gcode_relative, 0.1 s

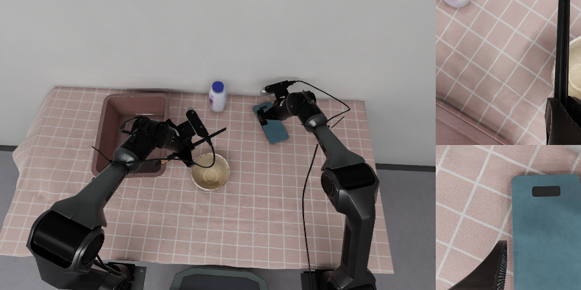R 532 -158 51, 34 14 -93, 37 -93 0, 93. L 359 117 145, 25 -29 -92, -86 -51 -8, 11. Camera 48 36 877, 40 0 -92, 3 -100 2

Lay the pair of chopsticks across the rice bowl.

T1 G91 G1 X0.0 Y0.0 Z0.0 A0.0 B0.0 C0.0 S94.2
T2 G91 G1 X-7.5 Y-10.1 Z-5.6 A0.4 B0.2 C-3.9 S7.8
